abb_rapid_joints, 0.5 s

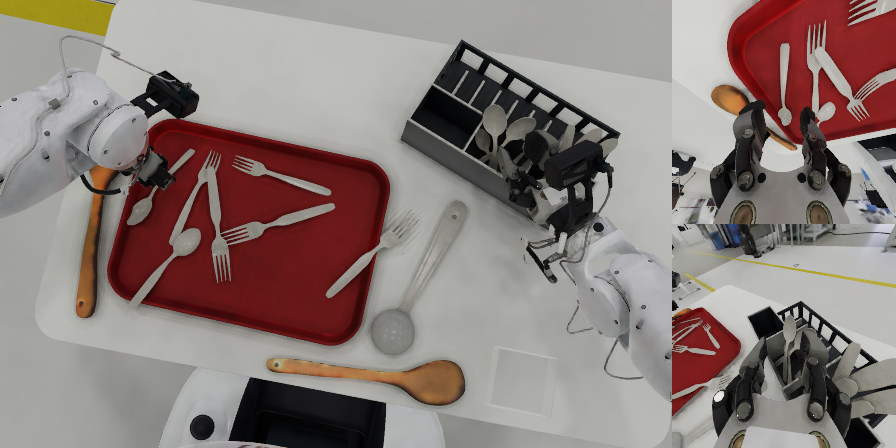R joints -26 -40 -17 -70 -14 -13 -33, 530 -202 149, 74 64 -21, 63 -76 -13, 44. L joints 31 -42 -9 -80 17 8 -65, 399 311 69, 0 0 -100, -41 -91 0, 44. Camera 227 -11 998, 16 4 -99, 22 -98 0
T_ROB_R: MoveAbsJ [-26.3,-40.0,-16.5,-69.9,-14.1,-13.2,-33.2], vmax, fine, tool0;
T_ROB_R: g_MoveTo 44.0;
T_ROB_L: MoveAbsJ [30.9,-41.6,-9.0,-79.8,17.3,7.6,-64.8], vmax, fine, tool0;
T_ROB_L: g_MoveTo 44.3;

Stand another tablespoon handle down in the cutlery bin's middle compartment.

T_ROB_R: MoveAbsJ [-25.4,-33.7,-16.6,-76.9,-15.4,-12.4,-32.8], vmax, fine, tool0;
T_ROB_R: g_MoveTo 44.8;
T_ROB_L: g_MoveTo 45.1;
